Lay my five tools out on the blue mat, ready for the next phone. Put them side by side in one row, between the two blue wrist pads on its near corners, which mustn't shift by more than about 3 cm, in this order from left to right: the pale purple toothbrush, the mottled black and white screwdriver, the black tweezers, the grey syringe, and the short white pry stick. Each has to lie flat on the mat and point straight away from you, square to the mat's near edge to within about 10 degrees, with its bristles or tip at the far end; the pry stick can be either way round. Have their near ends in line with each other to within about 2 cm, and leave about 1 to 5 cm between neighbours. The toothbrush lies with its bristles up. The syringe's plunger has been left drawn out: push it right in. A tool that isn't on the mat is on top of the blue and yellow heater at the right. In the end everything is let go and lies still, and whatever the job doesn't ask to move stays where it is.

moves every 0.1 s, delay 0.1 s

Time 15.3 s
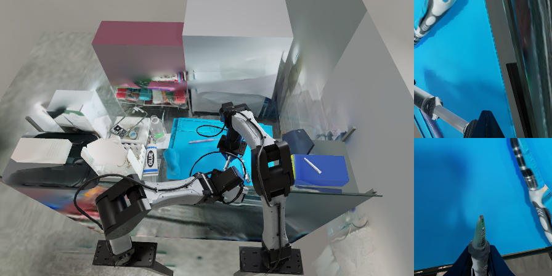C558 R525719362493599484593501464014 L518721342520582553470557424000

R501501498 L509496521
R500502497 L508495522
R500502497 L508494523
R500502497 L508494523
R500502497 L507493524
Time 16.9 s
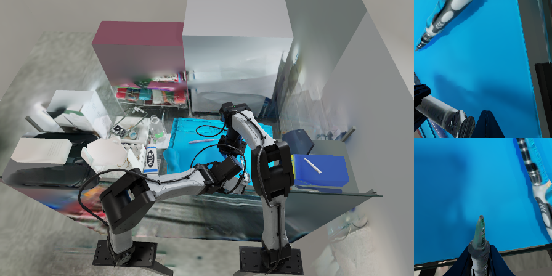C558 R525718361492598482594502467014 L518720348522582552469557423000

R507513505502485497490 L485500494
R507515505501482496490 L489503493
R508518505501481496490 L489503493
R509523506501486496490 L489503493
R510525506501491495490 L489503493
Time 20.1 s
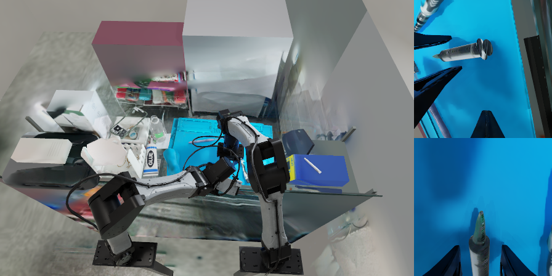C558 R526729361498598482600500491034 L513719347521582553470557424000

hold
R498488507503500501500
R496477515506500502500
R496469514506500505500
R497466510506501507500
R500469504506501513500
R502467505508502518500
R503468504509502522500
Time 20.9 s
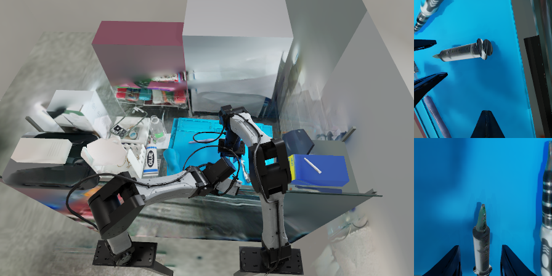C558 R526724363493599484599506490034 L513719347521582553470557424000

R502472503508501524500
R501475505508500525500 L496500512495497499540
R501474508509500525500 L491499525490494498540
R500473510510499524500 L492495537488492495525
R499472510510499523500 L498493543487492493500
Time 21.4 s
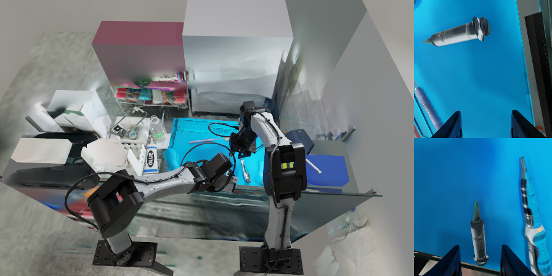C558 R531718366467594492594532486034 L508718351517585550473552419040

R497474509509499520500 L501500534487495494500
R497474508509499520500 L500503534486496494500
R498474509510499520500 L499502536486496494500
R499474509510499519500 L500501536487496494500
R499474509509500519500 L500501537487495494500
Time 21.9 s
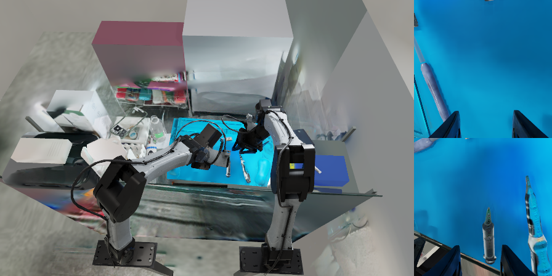C558 R533714370447585499584552488034 L501716366515591538486540409041

R499475508509500520500 L499502538486495495500
R498476508509500518500 L500502536487495495500
R497481506507499514500 L500504537487494494500
R495485504505499509500 L501505534487493494500
R494488502504499506500 L501507531488493494500
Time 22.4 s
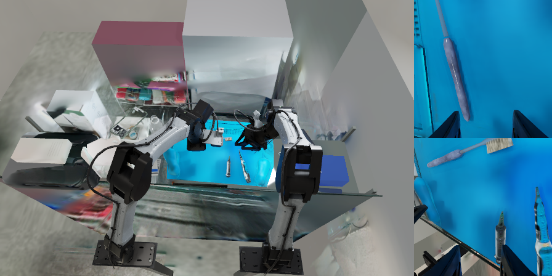C558 R534709373434575504574567490034 L496715379514596523497523403041

R496490502503500505500 L501510526487492495500
R496491502503500504500 L503511522487492496500
R497491502503500504500 L505513520488492495500
R498492501502500503500 L506513515491493495500
R499493500 L506515510494495496500
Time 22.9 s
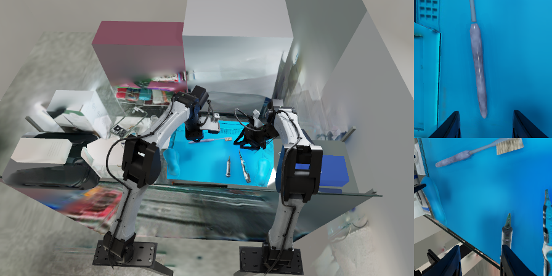C558 R533708373431572505572569492034 L493716388513599509507508401041

R500494500 L506515506495496496500
R500495500 L505517504495496497500
R500496500 L504519504494496497500
R500496500 L503520504494496497500
R500497500 L503518505495497497500
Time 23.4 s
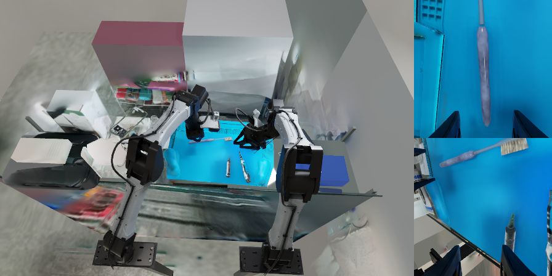C558 R533707373430571506570571492034 L494718389514599506511505401041

R500498500 L504514504496498498500
L504511504497498498500
L505510504498498497500
L504511503498498497500
L503511501497498498500
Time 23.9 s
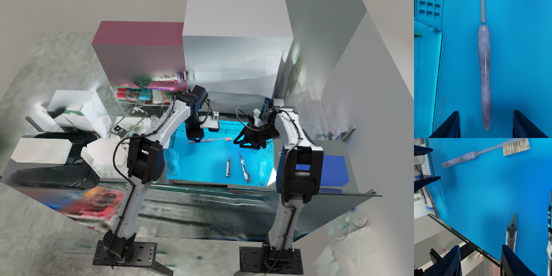C558 R533707373430571506570571493034 L494720389515599504512503401041

L502511502497499498500
L502508502
L501502502
L502497502
L502496502
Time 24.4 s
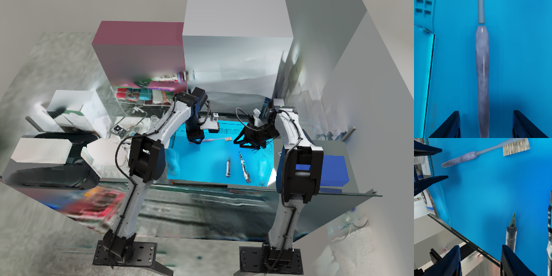C558 R533707373430571506570571493034 L494723389516599501513499401041

L501497502
hold
hold
hold
L498510496499500501500
L496518494498500502500
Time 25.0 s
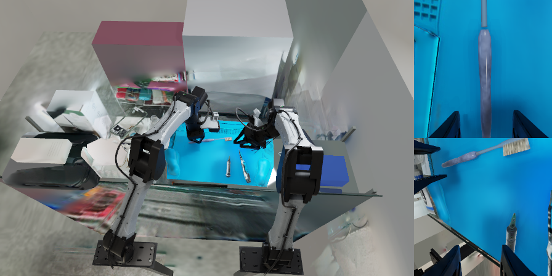C558 R533707373430571506570571493034 L495722390517599502513500401041

L494524489496500503500
L493520488496500503500
L494516490497500503500
L495512491497500502500
L496507493
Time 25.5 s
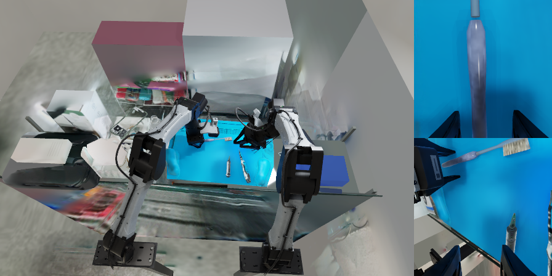C558 R533707373430571506570571493034 L494730388515599499513497401041

L497507496499500501500
L499507498501500500500
L500507501
L501508503502500500500
L501507502
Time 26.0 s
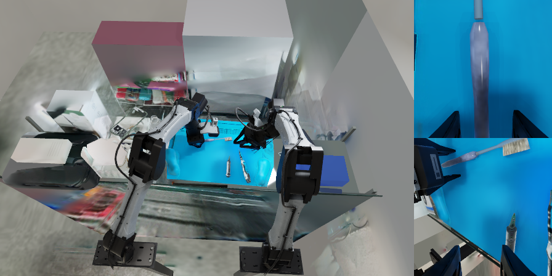C558 R533707373430571506571570492034 L494730389516599501513499401041

L499508499
L497508495
L497508496
L497508495
L497508496
L497508496
L497507496
L498507496
L497507496
L497507496
L498507496
L497507496
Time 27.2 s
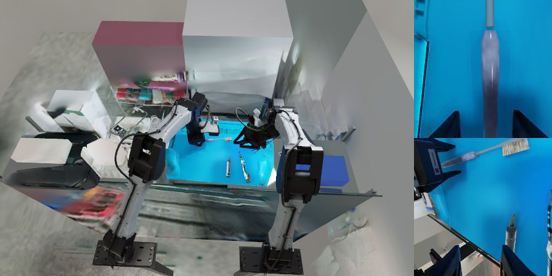C558 R533707373430571506571570492034 L495730391517598503513501401041

L497507496
L497507496
L498507496
L498507496
L498507496499500501460
L497507496499500501460
L497507498499500502483
L496507498499500503491
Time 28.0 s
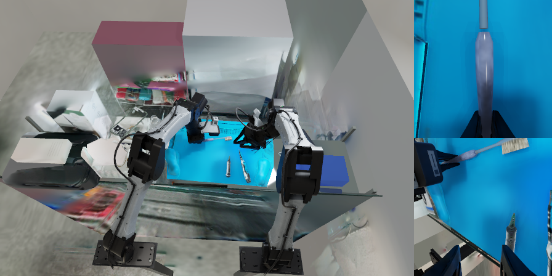C558 R533707373430571506571570492034 L495730390519598504514501401010

L497506498499500502491
L497506498499500502491
L500493503501500501491
L503480508504500499491
L504473509503497497491
L503467507502494496491
L504467505501488492491
L505467504501482489491
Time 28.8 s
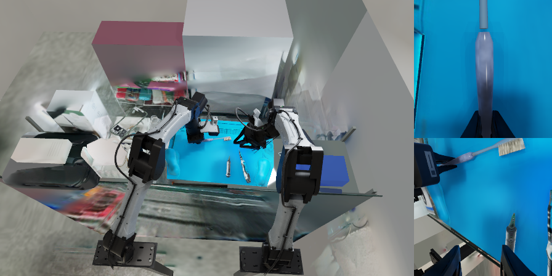C558 R533707373430571506571570492034 L494729389517599501517499401010

L504467498498478487491
L504462496498476485491
R488496505 L506458496498476484491
R476492509 L509454496498476483491
R468488514 L512452497499476482491
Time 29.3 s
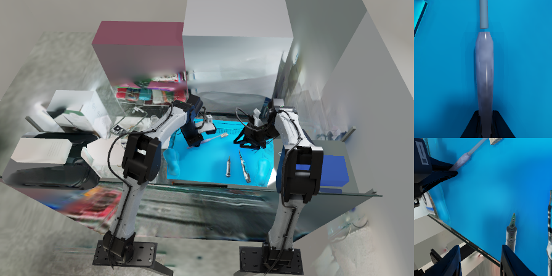C558 R532707373430571506571570492034 L493730385523597499541489410010

R462485517 L514450496499477481491
R463485518 L513449495498477481491
R464488518 L513450494497477481491
R464491518 L513451494496477481491
R464495518 L513452493496477481491
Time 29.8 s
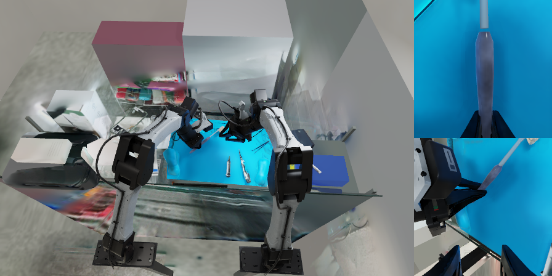C558 R517699378430571507571571495034 L495726381536593501564477427010

R476503513497502500500 L512455497498484484491
R488507509497502500500 L511455496498484484491
R497508507497502500500 L512455496497483483491
R498508507 L511454492495481482491
R498508507 L512452492494480481491
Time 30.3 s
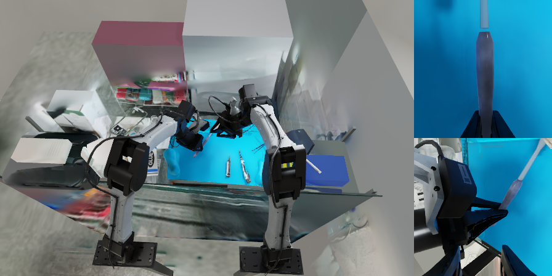C558 R510697380430571507570571493034 L497723376546589503576463446010

R498508506 L512453492493480480491
R498507504 L512453492493481481491
R499504503 L510457496495486484491
R499500502 L509457497496488485491
L509458498497489485491
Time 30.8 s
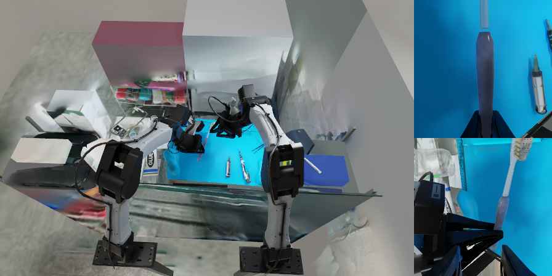C558 R510699382430571507570571491034 L499719372556583505580447471010

L509458497497488485491
L508459500499492487491
L508459500499492487491
L508459500498492487491
L507458498497490486491
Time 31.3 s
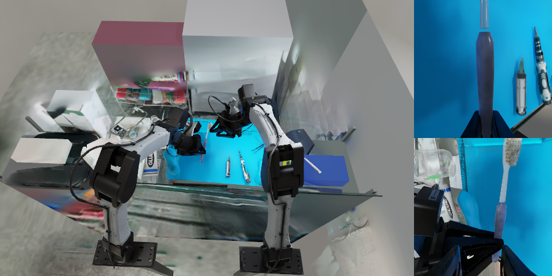C558 R510699382430571507570571492034 L500717369562578506578439487010

L507459500500493487491
L506461502502496489491
L506463504504499491491
L505464505505500492491
L505464505506500492491
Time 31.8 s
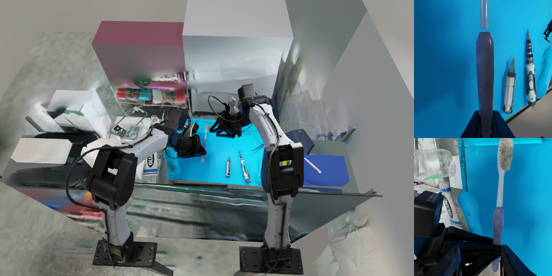C558 R510699382430571507570571492034 L501716368566575506576434498010

L505465505507501493491
L505468505506501494491
L504478505505501495491
L503487505503501497491
L502492505
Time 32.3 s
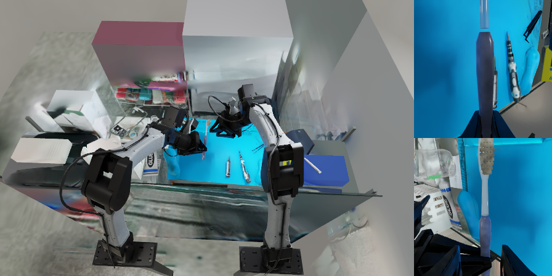C558 R510699382430571507570571492034 L501709368570571509572431495010

L502494504
L501497502
hold
hold
R494506500
R489511500
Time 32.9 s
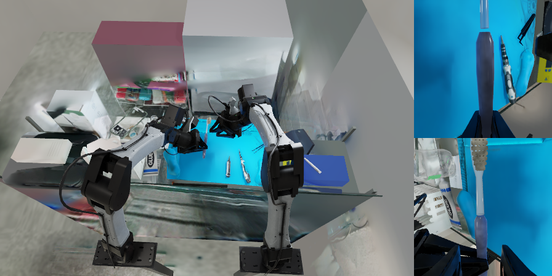C558 R509699382430571507570571492034 L502707369571570510571430494010

R486516497
R488521493495501499500
R492522491494502499500
R497518492494502499500
R498516492494502499500
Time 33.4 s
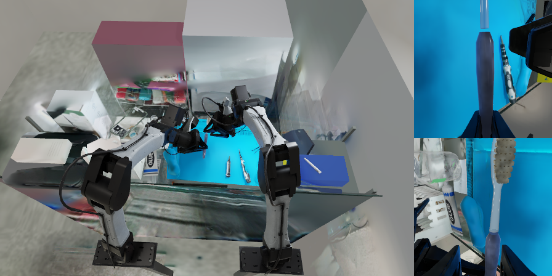C558 R504701383429570509570571497034 L502707369571570510571430493010

R498515493495502499500
R496517493495502499500
R496518492494502499500
R496518492494502499500
R498517493494502499500
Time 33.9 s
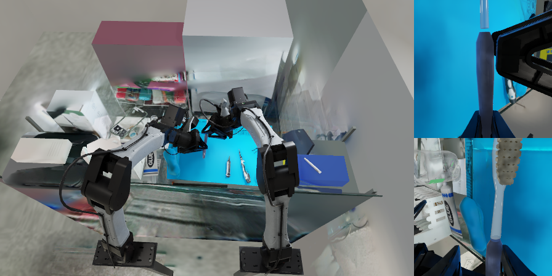C558 R502703383429570509570571497034 L502707369571570510571430493010

R500515492494502499500
R501514492494501499500
R501513492494501499500
R501513492495501499500
R501511493495501499500
